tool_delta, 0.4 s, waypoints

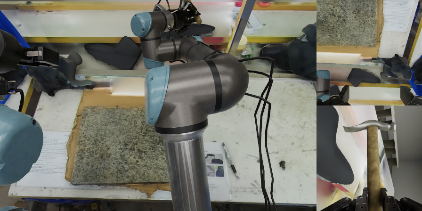R 157 653 829, 71 37 60, 30 -93 22, 25. L -278 416 363, 2 86 51, -100 2 -1, 87. Camera 859, 0 85 52, 100 0 0

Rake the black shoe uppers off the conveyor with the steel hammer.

R528497492500504499475
